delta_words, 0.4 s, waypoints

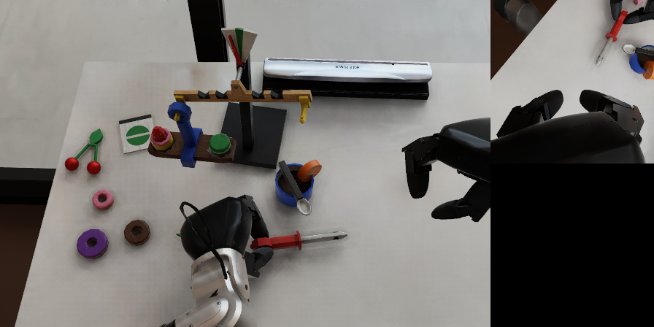R 190 589 286, -36 90 -24, -58 -1 81, 19, tips -13 64 124, -13 92 122, -48 37 56. L -4 692 275, 61 79 8, -11 -1 99, 9, tips 19 77 119, 23 93 124, 51 42 48. Camera 708, -3 87 50, 100 4 0

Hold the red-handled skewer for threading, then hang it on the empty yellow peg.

R left 40 up 16 near 13 tipnear 3 ccw 7 tipleft 17 open 10t500498501i500501500 L left 9 up 45 away 7 ccw 1 close 9i500500500m500500500
